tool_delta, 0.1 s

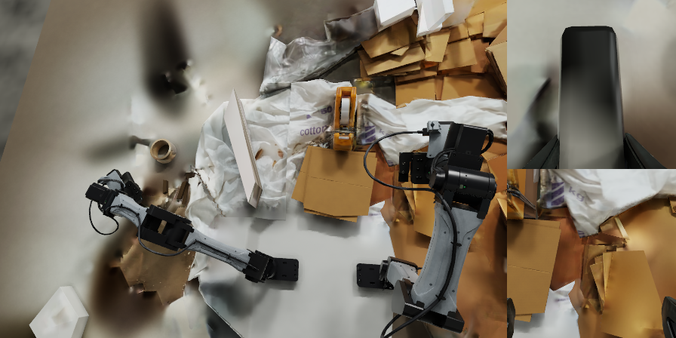R 238 790 244, 3 88 46, 100 0 -7, 98. L -733 1066 301, -30 82 48, 81 -4 58, 39. Camera 1122, -22 93 30, 97 23 0

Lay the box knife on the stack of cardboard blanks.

R500500500500500500500 L542506440502508503461
